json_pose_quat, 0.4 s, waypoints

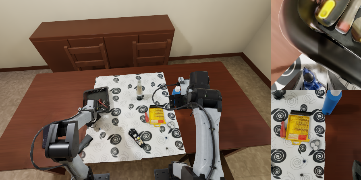R 277 -270 326, 51 0 -86, 3 -100 2, 98. L 370 266 20, 32 30 -90, 68 -73 0, 29. Camera -66 -39 876, 62 -2 -78, -7 -100 -3
{"right": {"position": [0.277, -0.270, 0.326], "rotation": [0.007, 0.964, 0.018, 0.266], "gripper": 0.098}, "left": {"position": [0.370, 0.266, 0.020], "rotation": [0.084, -0.906, -0.357, -0.211], "gripper": 0.029}}

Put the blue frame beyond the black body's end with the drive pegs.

{"left": {"position": [0.365, 0.269, 0.015], "rotation": [0.084, -0.908, -0.358, -0.199]}}
